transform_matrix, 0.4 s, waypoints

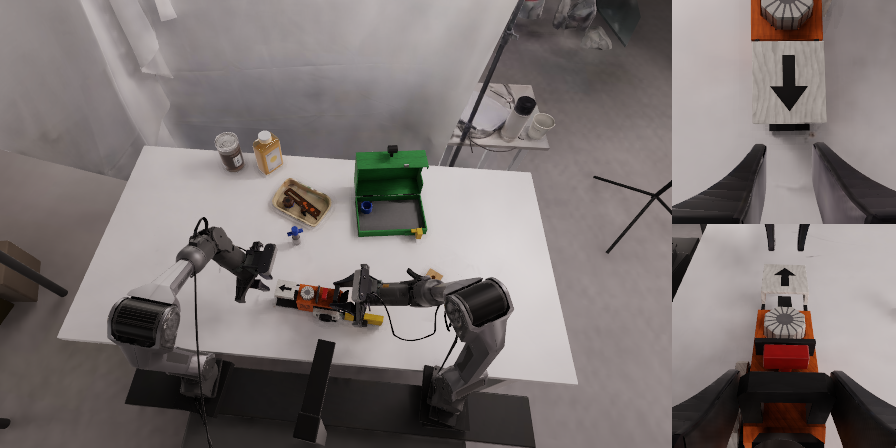R 202 -19 101, 10 89 -45, 99 -10 1, 52. L 222 173 108, -6 -45 -89, -99 12 0, 24. Camera -150 -30 1059, 51 2 -86, 6 -100 1
right matrix: 0.041 0.994 0.096 0.202 0.453 -0.105 0.885 -0.019 0.891 0.007 -0.455 0.101; gripper: 0.052
left matrix: -0.108 -0.993 -0.056 0.222 -0.887 0.122 -0.446 0.173 0.449 0.002 -0.893 0.108; gripper: 0.024

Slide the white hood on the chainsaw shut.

right matrix: 0.041 0.994 0.097 0.202 0.453 -0.105 0.885 -0.019 0.891 0.007 -0.455 0.101; gripper: 0.011
left matrix: -0.100 -0.994 -0.052 0.218 -0.884 0.113 -0.454 0.141 0.457 0.000 -0.890 0.085
